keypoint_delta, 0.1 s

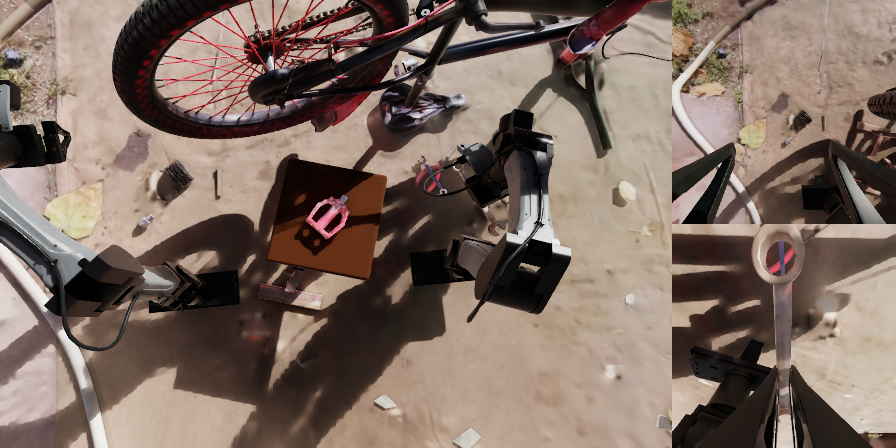R 324 969 220, -1 99 -15, 89 7 45, 14. L -523 734 272, -6 87 49, 100 2 8, 98. Camera 1158, 0 99 16, 100 0 0

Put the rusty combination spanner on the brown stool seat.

R446449507507503522481501513 L500500500
